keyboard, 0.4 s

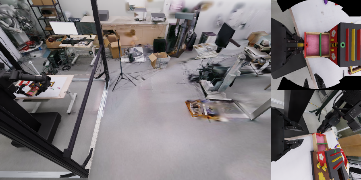R -1630 1660 1395, -76 64 -11, 15 34 93, 40. L -1791 1679 1388, 8 96 25, 96 0 -28, 16. Camera 1713, 0 74 67, 100 0 0

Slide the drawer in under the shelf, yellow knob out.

L> d3 w11 x16
